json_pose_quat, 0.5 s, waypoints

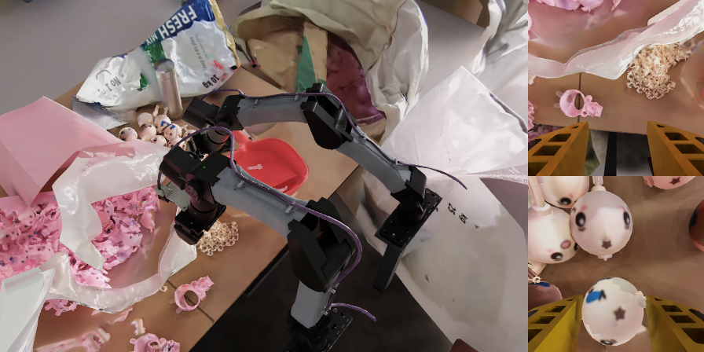R 552 -23 29, 44 0 -90, -36 -92 -18, 54. L 321 223 179, 25 3 -97, 11 -99 0, 48. Camera -165 580 1137, 39 -46 -80, -77 -64 0
{"right": {"position": [0.552, -0.023, 0.029], "rotation": [0.046, -0.954, 0.198, -0.222], "gripper": 0.054}, "left": {"position": [0.321, 0.223, 0.179], "rotation": [0.007, -0.990, -0.057, -0.126], "gripper": 0.048}}

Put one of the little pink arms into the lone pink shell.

{"right": {"position": [0.540, -0.026, 0.070], "rotation": [0.043, -0.955, 0.196, -0.221]}, "left": {"rotation": [0.007, -0.990, -0.057, -0.127], "gripper": 0.049}}
